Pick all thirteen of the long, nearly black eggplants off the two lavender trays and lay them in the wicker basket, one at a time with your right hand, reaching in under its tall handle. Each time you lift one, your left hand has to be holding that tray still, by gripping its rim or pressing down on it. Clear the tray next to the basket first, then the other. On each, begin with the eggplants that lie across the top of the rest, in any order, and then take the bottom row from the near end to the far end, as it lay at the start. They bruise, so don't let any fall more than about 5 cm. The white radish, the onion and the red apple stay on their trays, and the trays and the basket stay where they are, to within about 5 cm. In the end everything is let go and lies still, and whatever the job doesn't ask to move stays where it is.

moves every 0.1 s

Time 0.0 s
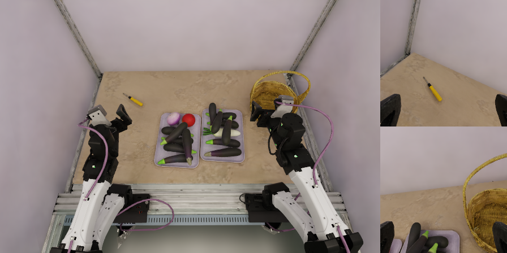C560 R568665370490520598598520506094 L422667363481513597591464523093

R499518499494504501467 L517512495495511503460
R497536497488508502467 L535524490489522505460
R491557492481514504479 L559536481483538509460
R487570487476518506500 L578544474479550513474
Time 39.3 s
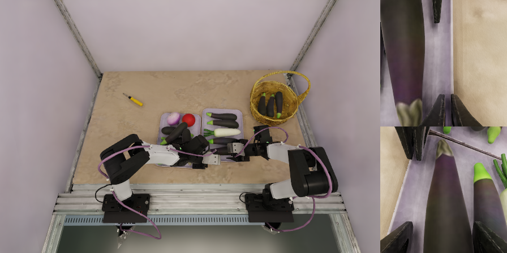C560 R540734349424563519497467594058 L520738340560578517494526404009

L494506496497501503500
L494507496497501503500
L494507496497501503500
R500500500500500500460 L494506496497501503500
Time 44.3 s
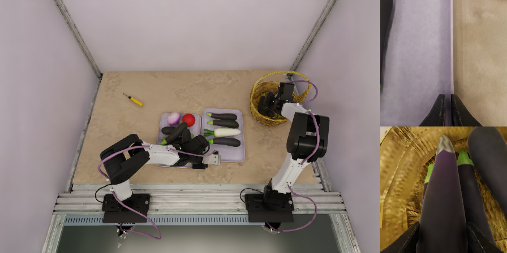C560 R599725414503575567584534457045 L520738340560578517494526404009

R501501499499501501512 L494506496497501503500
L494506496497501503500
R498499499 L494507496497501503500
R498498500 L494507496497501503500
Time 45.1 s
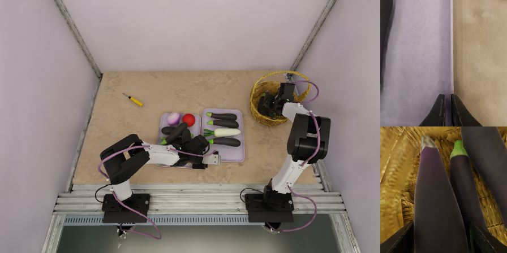C560 R599724410503579562584532456051 L520738340560578517494526404009

R486440468511481487500 L494507496497501503500
R477437462520472478500 L494507496497501503500
R463453446518460476500 L494507496497501503500
R454463444515453476500 L494507496497501503500
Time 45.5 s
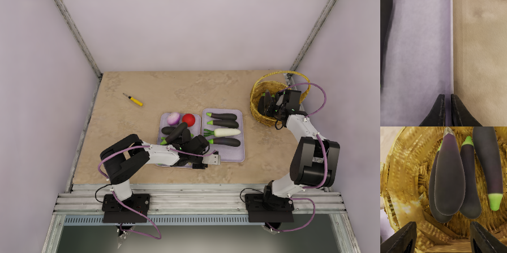C560 R594713396501574567594523474051 L520738340560578517494526404009

R447471450512447480500 L494506496497501503500
R444480450507444482500 L494507496497501503500
R448491453504444483500 L494507496497501503500
R450499455503445482500 L494506496497501503500
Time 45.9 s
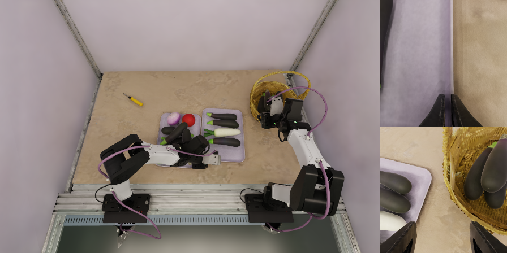C560 R580705380478571567596503528051 L520738340560578517494526404009

R453507457503446482500 L494506496497501503500
R455511458504448481500 L494506496497501503500
R458512461506449481500 L494507496497501503500
R460512463508451481500 L494507496497501503500
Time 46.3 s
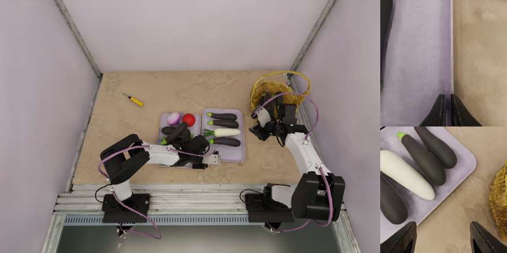C560 R568710369463577552572488569051 L520738340560578517494526404009

R462512467511452481500 L494506496497501503500
R464512471513454481500 L494506496497501503500
R466515477513459484500 L494506496497501503500
R469518482513465487500 L494507496497501503500
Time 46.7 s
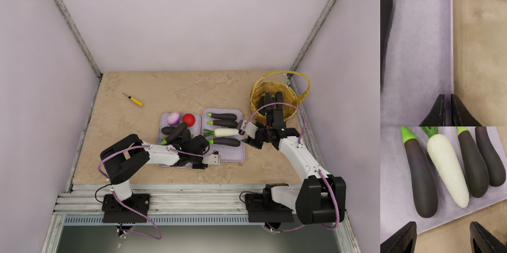C560 R557716359456581539533474591051 L520738340560578517494526404009

R476516490509478493500 L494507496497501503500
R481510499507488498500 L494506496497501503500
R488501506506495501500 L494506496497501503500
R493498508506498502500 L494507496497501503500
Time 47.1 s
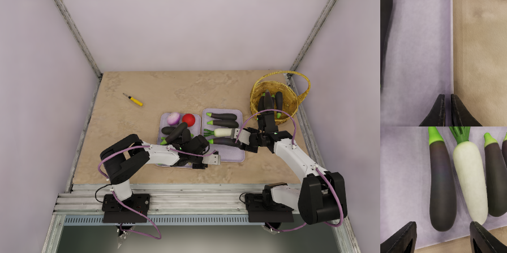C560 R552721356454582535519470594051 L520738340560578517494526404009

R496497506505499502500 L494506496497501503500
R496497505504499501500 L494506496497501503500
R497496504504499501500 L494507496497501503500
R496495504503499501500 L494507496497501503500
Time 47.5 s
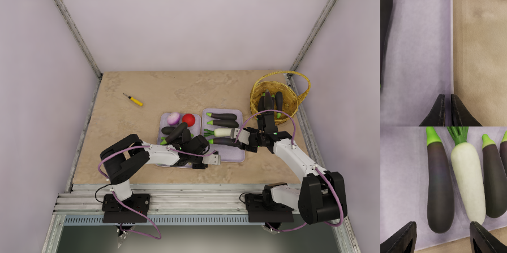C560 R551721357454581537518468593051 L520738340560578517494526404009

R497496503503499501500 L494507496497501503500
R498497502 L494506496497501503500
R498498501 L494506496497501503500
R499498500 L494507496497501503500
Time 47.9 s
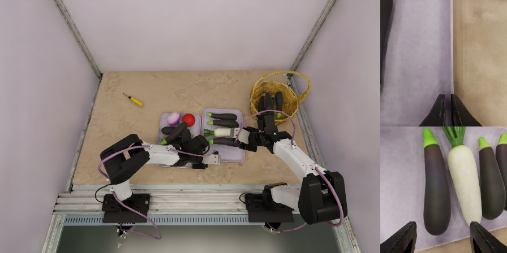C560 R551720358454580538518467593051 L520738340560578517494526404009

L494506496497501503500
L494506496497501503500
L494506496497501503500
L494506496497501503500
L494507496497501503500
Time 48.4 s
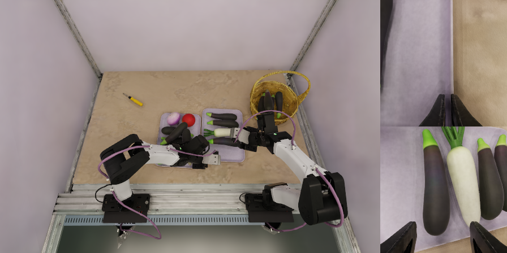C560 R551720358453580539518466592051 L520738340560578517494526404009

L494506496497501503500
L494506496497501503500
R496508506502500501508 L495506496497501503500
R493515514504501501508 L494506496497501503500
R488524519505501501506 L494506496497501503500
R486528524505502501500 L494506496497501503500
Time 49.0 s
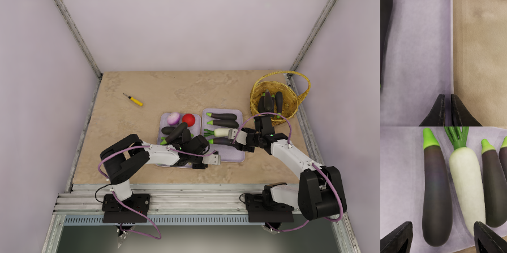C560 R548725359452579538517465592059 L520738340560578517494526404009

R489526520504502501500 L494506496497501503500
R492522516503503500500 L494506496497501503500
R495518509500502499500 L494506496497501503500
R497517504498502499500 L494506496497501503500
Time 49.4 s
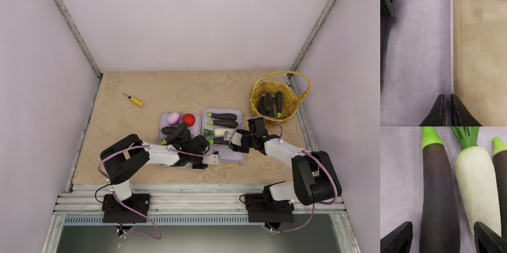C560 R546732361451579538516465592059 L520738340560578517494526404009

R500512503498502499500 L494506496497501503500
R501508503499502499500 L494506496497501503500
R501504503 L494506496497501503500
R501504503 L494506496497501503500
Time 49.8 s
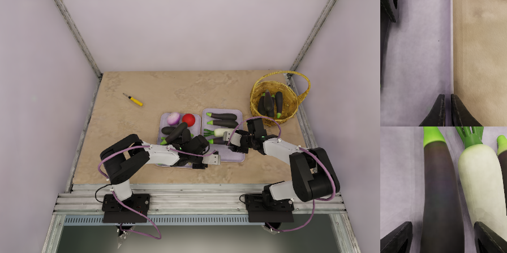C560 R545734362451579537516466593059 L520738340560578517494526404009

R502504502 L494506496497501503500
R502504502 L495506496497501503500
R502504501 L494506496497501503500
R501503501 L494506496497501503500
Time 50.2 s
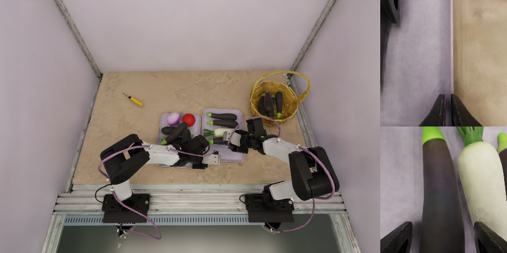C560 R545735362452579537517466593059 L520738340560578517494526404009

R501502501 L495506496497501503500
L494506496497501503500
L494507496497501503500
L495506496497501503500
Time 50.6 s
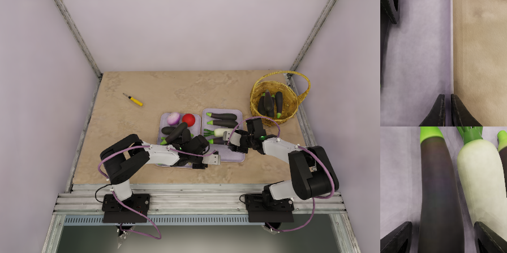C560 R545735362453580538517466593059 L520738340560578517494526404009

L494506496497501503500
R500500500499500500460 L494507496497501503500
R500500500499500500460 L494506496497501503500
R500500500499500500460 L495506496497501503500
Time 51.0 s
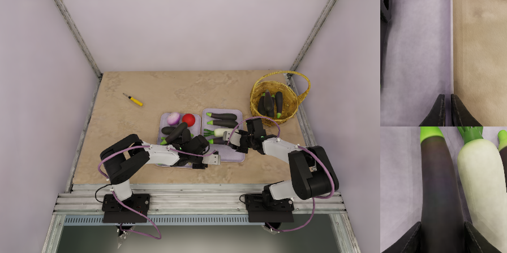C560 R545735362453580538517466593037 L520738340560578517494526404009

R500500500500500500464 L494506496497501503500
R500499500500500500464 L494506496497501503500
R500500500500500500464 L494507496497501503500
R504488493497501500490 L494506496497501503500
R508476487493501501490 L494506496497501503500
R519458475488506507490 L494507496497501503500
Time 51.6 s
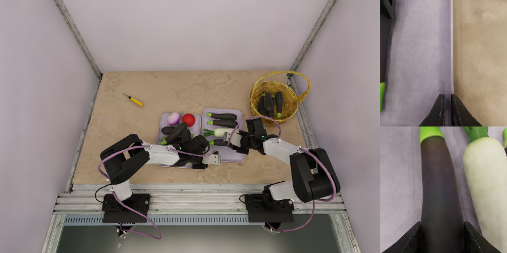C560 R547733360453581535518470594037 L520738340560578517494526404009

R527441469485511514490 L494506496497501503500
R542434483489522518490 L494506496497501503500
R549436495492529519490 L494506496497501503500
R560448520495539515490 L494506496497501503500
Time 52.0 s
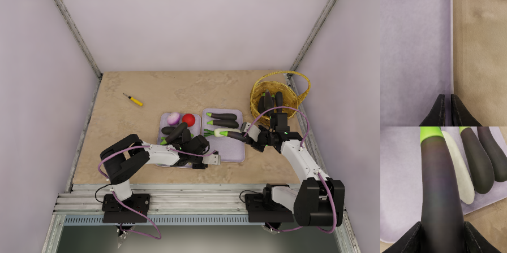C560 R562715359454577543545479587037 L520738340560578517494526404009

R569456541498546510490 L494506496497501503500
R572460554501550508490 L495506496497501503500
R575463560502553506490 L495505496497501503500
R574467562503554505490 L496505497497501502500
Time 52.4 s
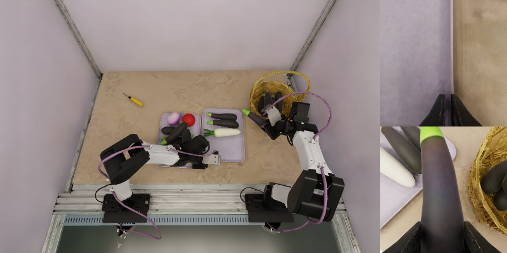C560 R580707370469577557578486561037 L520738340560578517494526404009

R574469564504555505490 L496505497497501502500
R569478565504555506490 L496505497497501502500
R566486565504556506490 L496505497497501502500
R559501564503554507490 L496505497497501502500
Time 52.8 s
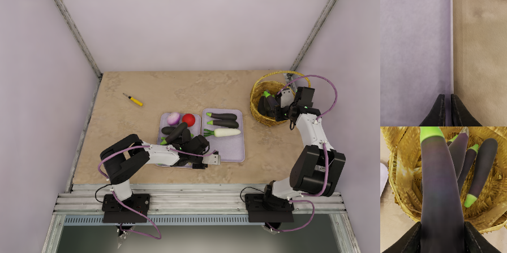C560 R600706390499579561599493510037 L520738340560578517494526404009

R552510563503551508490 L496505497497501502500
R538520551503538507490 L496505497497501502500
R524526539503526506490 L496505497497501502500
R512524523503513503490 L496505497497501502500
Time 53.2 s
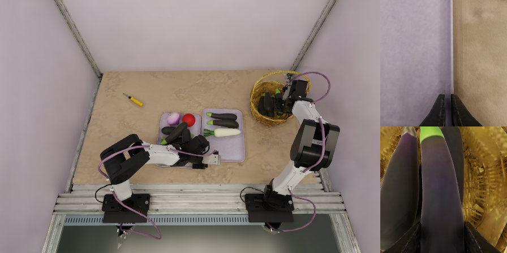C560 R609718401512583554597500477037 L520738340560578517494526404009

R505521515504504501490 L496505497497501502500
R502508511505500499490 L496505497497501502500
R500503507504498498490 L496505497497501502500
R500499505503499498490 L496505497497501502500
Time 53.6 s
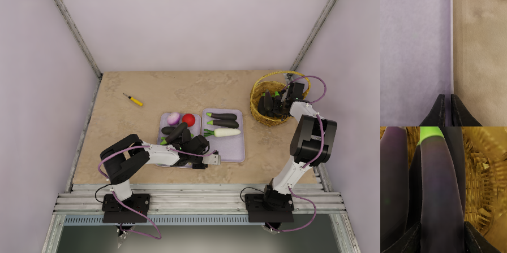C560 R610724403513584552596502474037 L520738340560578517494526404009

R501497505503499498490 L496505497498501502500
R501498504502499498490 L496505497498501502500
R500498504502499498490 L496505497498501502500
R500498504502499498490 L496505497498501502500
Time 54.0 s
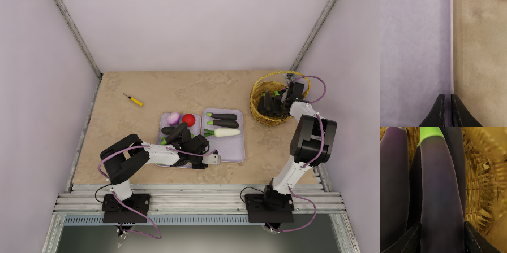C560 R610725403513584553596502474037 L520738340560578517494525403009

R500497504502499498490 L496505497498501502500
R500497503 L496505497498501502500
R501498502 L496505497498500503500
R501499501 L497505497498500503500
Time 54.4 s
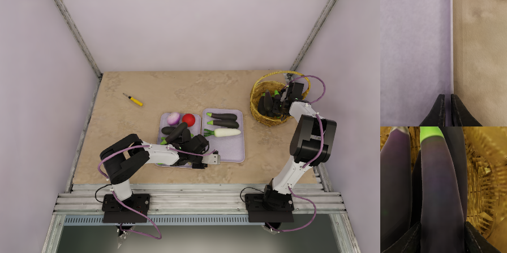C560 R610724404513583554597502474037 L519738340560578516494525403009

L497505497
L497505497
L497505497
L497505497
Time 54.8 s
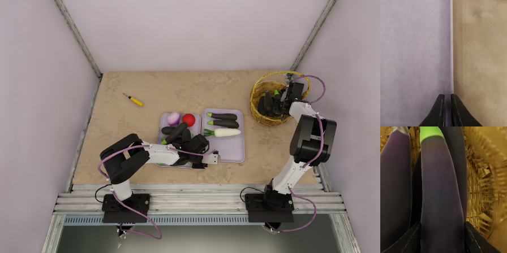C560 R610724404513583554597501475037 L519738340560578516493525403009

R501499499500500500514 L497505497
R501499500500500500513 L497505497
R500499500500500500512 L497505497
L497505497
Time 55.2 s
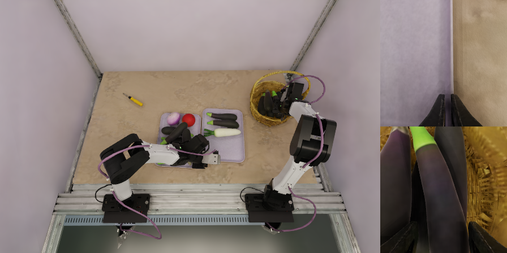C560 R610724404513583554597501475048 L519738340560578516493525403009

L497505497
L497505497
R498488493499499501500 L497505497
R495477486497499501500 L497505497
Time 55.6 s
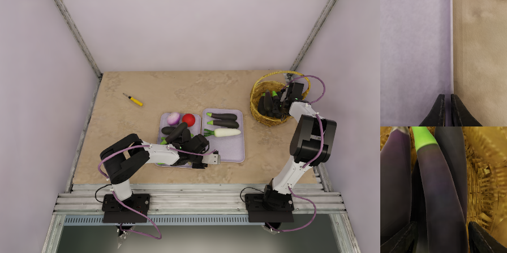C560 R610724404513583554597501475048 L519738340560578516493525403009

R488464479498495501500 L497505497
R482450476501492501500 L497505497
R461446473510477502500 L497505497
R440453468517463504500 L497505497
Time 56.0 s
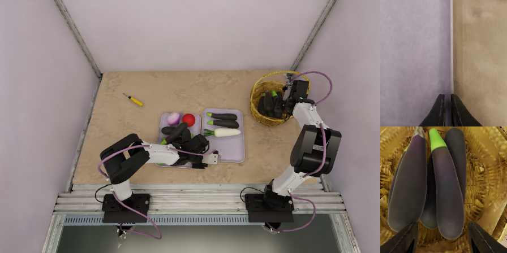C560 R605712397509581558599501484048 L519738340560578516493525403009

R422467461513452506500 L497505497
R415471464510446507500 L497505497
R419482476502445505500 L497505497
R423500477494446503500 L497505497
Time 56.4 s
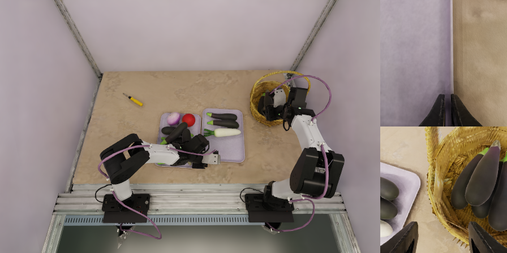C560 R584704388478576561595503531048 L519738340560578516493525403009

R429511481489448498500 L497505497
R434511487490449496500 L497505497
R438512490491450493500 L497505497
R442513491491451491500 L497505497
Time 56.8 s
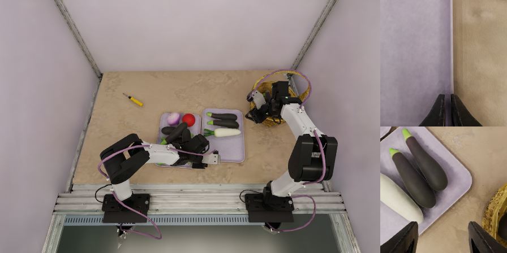C560 R564709386459583537569502572048 L519738340560578516493525403009

R444514492491451489500 L497505497
R446515492492451488500 L497505497
R451516495494457488500 L496505497
R456517497496462489500 L497505497
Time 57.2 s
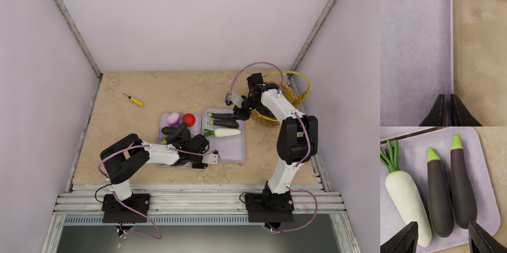C560 R548714388457589516533500594048 L519738340560578516493525403009

R468517499497477494500 L497505497
R478517500498490499500 L497505497
R491511498497498501500 L497505497
R496504500 L497505497
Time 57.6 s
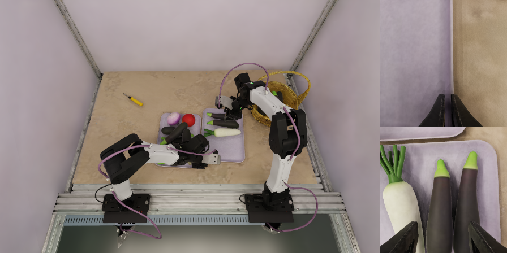C560 R539719390459591508515498599048 L519738340560578516493525403009

R498504497497501501500 L497505497
R498505495496500501500 L497505497
R499505495496500501500 L497505497
R499505494495501501500 L497505497
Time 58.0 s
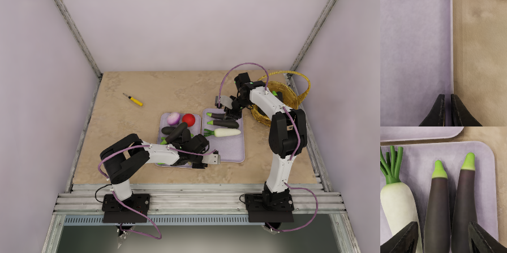C560 R539719390459591509515497599048 L519738340560578516493525403009

R499504494496501501500 L497505497
R499502494496500501500 L497505497
R499500494497500501500 L497505497
R499500495497500501500 L497505497
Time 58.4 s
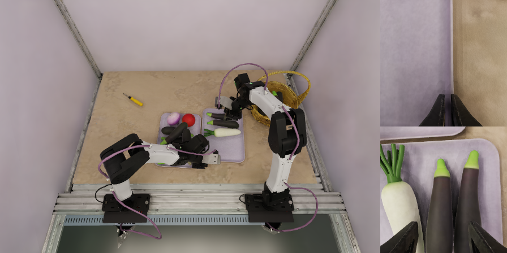C560 R539720390459591507515499599048 L519738340560578516493525403009

R498500497 L497505497
R498500498 L497505497
L497505497
L497505497
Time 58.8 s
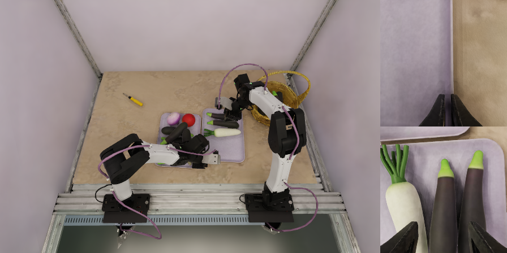C560 R539720389459591505515501599048 L519738340560578516493525403009

R499498501 L497505497
L497505497
L497505497
R500498502 L497505497
L497505497
R500499501 L497505497
R500499502 L497505497
R494504507504500508495 L497505497
R489510513507500516495 L497505497
R486525514508501516500 L497505497
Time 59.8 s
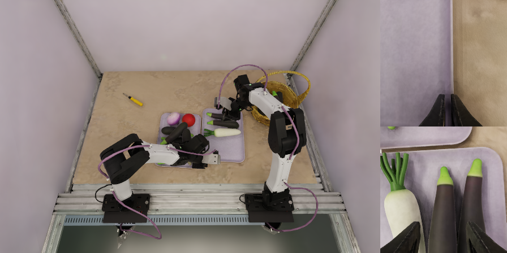C560 R536722389452588506514501599044 L519738340560578516493525403009

R486536513507502513500 L497505497
R492536512505503507500 L497505497
R496533508502503502500 L497505497
R498523503501502500500 L497505497
